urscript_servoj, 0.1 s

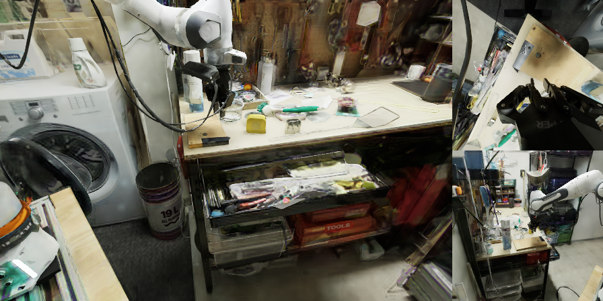R joints -27 20 28 -103 -8 121 4, 639 -15 88, 0 2 -100, 1 100 2, 31. Camera 164 -584 413, 55 62 -55, 74 -67 -2
servoj([-0.4656, 0.3418, 0.4820, -1.7912, -0.1424, 2.1194, 0.0645])
rq_move(167)

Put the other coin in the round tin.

servoj([-0.4898, 0.2204, 0.4916, -1.9626, -0.1058, 2.1914, 0.0580])
rq_move(168)
